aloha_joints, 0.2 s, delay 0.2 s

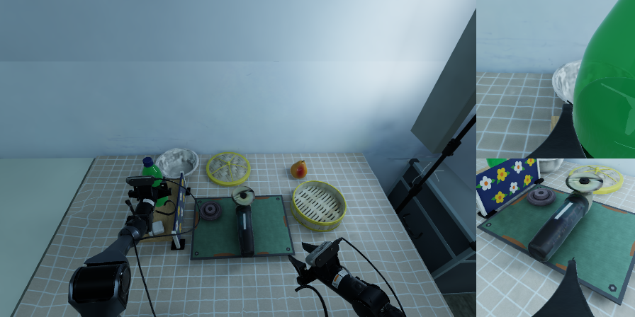R joints 33 39 -25 2 17 -2, 209 -159 205, 75 51 -43, 56 -83 0, 54. L joints 2 99 -55 1 -24 -1, 505 320 198, 97 4 -25, 4 -100 -1, 64. Camera -109 44 925, 70 -4 -71, -4 -100 1
[0.029, 1.727, -0.961, 0.023, -0.425, -0.018, 0.65, 0.570, 0.683, -0.431, 0.043, 0.291, -0.043, 0.55]

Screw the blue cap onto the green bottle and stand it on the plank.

[0.037, 1.752, -0.939, 0.023, -0.503, -0.025, 0.24, 0.572, 0.683, -0.431, 0.035, 0.290, -0.035, 0.56]
